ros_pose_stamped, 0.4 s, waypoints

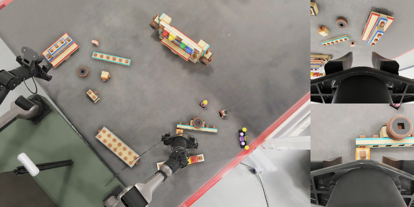R 421 -263 51, 39 30 -87, 63 -78 1, 83. L 196 355 211, 58 15 -80, -25 97 0, 45. Camera 304 -226 1498, 10 10 -99, 74 -68 0
right_pose: {position: {x: 0.4211, y: -0.2633, z: 0.0506}, orientation: {x: -0.912, y: -0.324, z: -0.240, w: 0.080}}
right_gripper: {position: 0.0832}
left_pose: {position: {x: 0.1959, y: 0.3550, z: 0.2111}, orientation: {x: -0.121, y: 0.940, z: 0.042, w: 0.315}}
left_gripper: {position: 0.0447}

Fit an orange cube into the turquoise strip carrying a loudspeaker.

right_pose: {position: {x: 0.4085, y: -0.2624, z: 0.0686}, orientation: {x: -0.873, y: -0.448, z: -0.191, w: 0.044}}
right_gripper: {position: 0.0844}
left_pose: {position: {x: 0.1960, y: 0.3549, z: 0.2109}, orientation: {x: -0.122, y: 0.940, z: 0.041, w: 0.315}}
left_gripper: {position: 0.0452}
